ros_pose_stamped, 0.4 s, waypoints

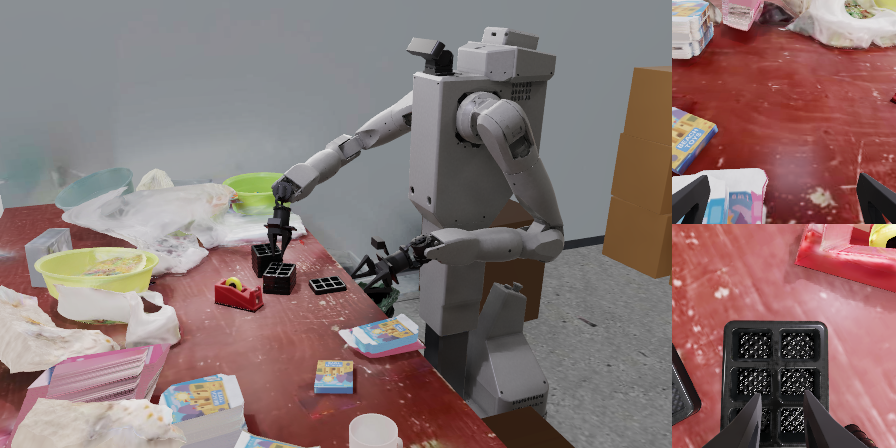R 587 -149 125, 24 43 -87, 88 -48 0, 26. L 444 243 168, 93 0 -36, 1 -100 1, 89. Camera 1049 1700 920, -32 -88 -34, -94 34 0
right_pose: {position: {x: 0.5867, y: -0.1491, z: 0.1246}, orientation: {x: -0.832, y: -0.493, z: -0.221, w: 0.129}}
right_gripper: {position: 0.0256}
left_pose: {position: {x: 0.4439, y: 0.2425, z: 0.1681}, orientation: {x: 0.825, y: 0.007, z: 0.565, w: 0.002}}
left_gripper: {position: 0.0890}

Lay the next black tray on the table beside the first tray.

right_pose: {position: {x: 0.5843, y: -0.1468, z: 0.1132}, orientation: {x: -0.831, y: -0.492, z: -0.222, w: 0.133}}
right_gripper: {position: 0.0263}
left_pose: {position: {x: 0.4439, y: 0.2426, z: 0.1681}, orientation: {x: 0.825, y: 0.007, z: 0.565, w: 0.002}}
